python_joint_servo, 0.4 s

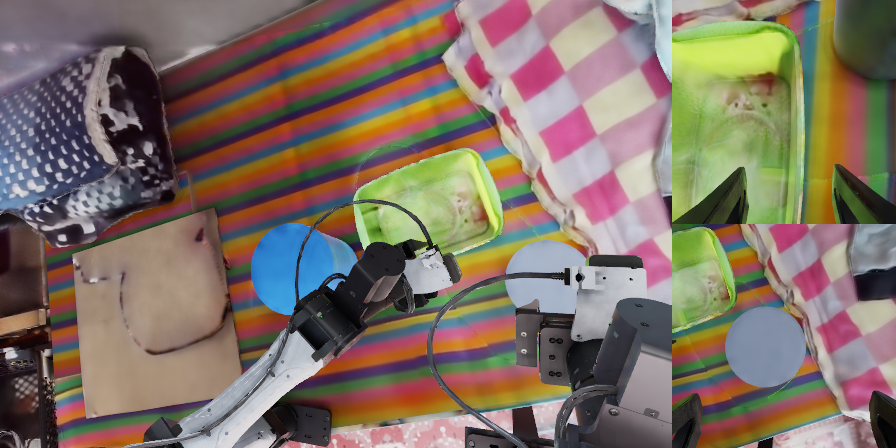R joints -13 77 99 -85 -5 -12, 273 -276 306, 46 -1 -89, 1 -100 2, 98. L joints -40 100 69 -22 6 28, 335 -75 116, 40 -47 -79, -89 -40 -22, 51. Camera 302 -193 871, 11 36 -93, 4 -93 -35
right.servo_j([-0.221, 1.349, 1.727, -1.478, -0.090, -0.215])
right.gripper.move(0.098)
left.servo_j([-0.702, 1.737, 1.209, -0.386, 0.096, 0.486])
left.gripper.move(0.051)

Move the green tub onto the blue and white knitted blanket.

left.servo_j([-0.709, 1.760, 1.184, -0.333, 0.095, 0.512])
left.gripper.move(0.050)
